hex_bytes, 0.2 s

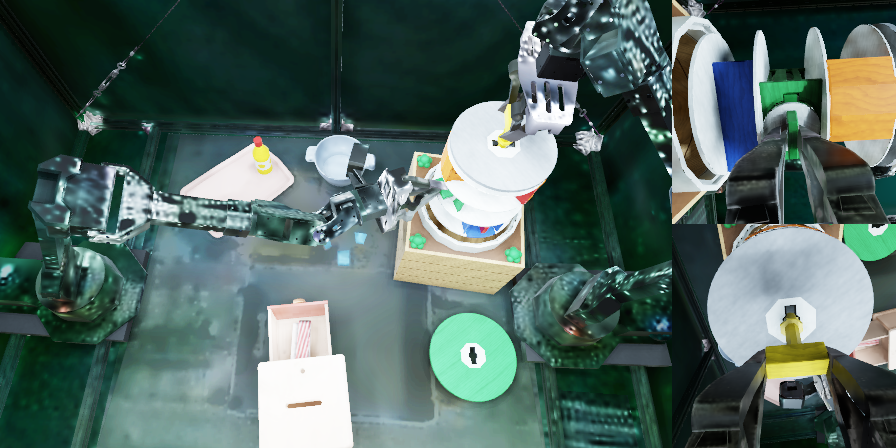R 242 505 378, 1 100 -1, -11 -1 -99, 42. L 170 650 353, 93 4 36, 4 -100 0, 7. Camera 927, 0 91 41, 100 -1 0

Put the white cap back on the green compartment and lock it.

800800800800800800FFF8087FD810800800800FFF
